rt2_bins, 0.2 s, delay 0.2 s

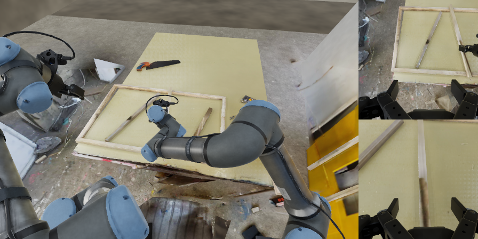R 610 157 72, 59 3 -81, 6 -100 0, 88. L 372 458 428, 49 0 -87, 0 -100 0, 87. Camera -177 -31 935, 68 8 -72, 12 -99 0

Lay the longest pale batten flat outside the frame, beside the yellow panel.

0 128 128 127 128 128 128 11 128 128 128 128 128 128 1
